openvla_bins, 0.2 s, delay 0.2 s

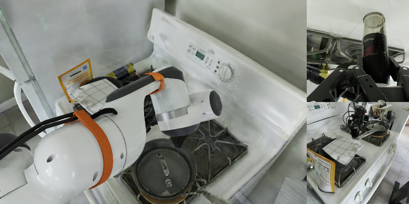R -44 65 883, -61 18 77, -53 63 -57, 44. Camera 791, 0 -67 -74

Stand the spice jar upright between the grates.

128 128 128 128 128 128 214
